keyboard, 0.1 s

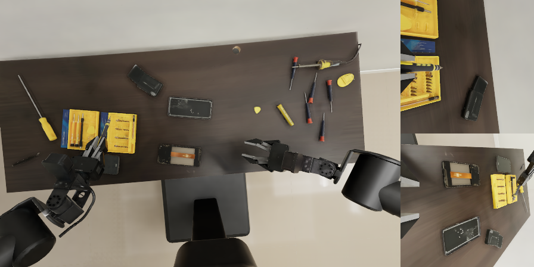R 159 601 -60, -79 58 17, 22 1 97, 34. L -321 613 -38, 9 66 74, 99 -1 -11, 16. Camera 714, 1 100 -1, 100 -1 0

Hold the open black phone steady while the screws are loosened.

L> a2 f3 q1 l2 x16
